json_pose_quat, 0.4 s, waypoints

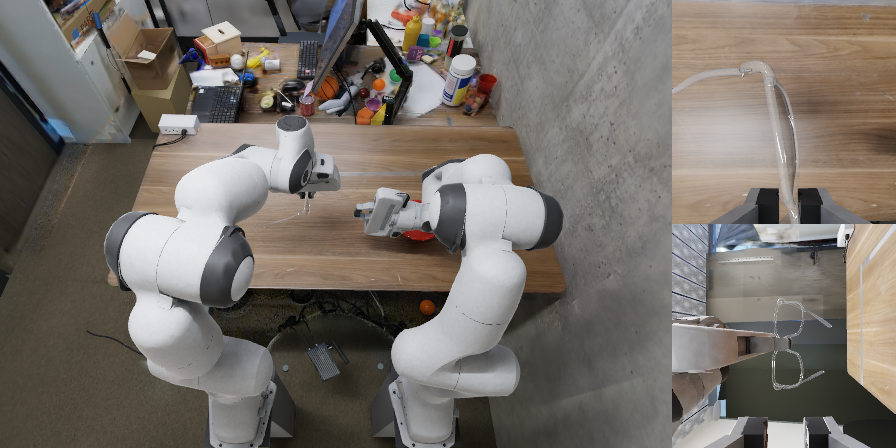R 446 -74 230, 1 99 14, -1 14 -99, 19. L 487 77 252, 0 -6 -100, -1 -100 6, 10. Camera -185 -1 1176, 53 -1 -85, 0 -100 1
{"right": {"position": [0.446, -0.074, 0.230], "rotation": [0.753, -0.658, 0.008, -0.002], "gripper": 0.019}, "left": {"position": [0.487, 0.077, 0.252], "rotation": [0.032, 0.999, -0.003, 0.002], "gripper": 0.010}}

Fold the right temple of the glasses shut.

{"right": {"position": [0.436, -0.037, 0.234], "rotation": [0.809, -0.588, 0.002, -0.005], "gripper": 0.000}, "left": {"position": [0.481, 0.068, 0.323], "rotation": [0.149, 0.989, 0.002, 0.001], "gripper": 0.000}}
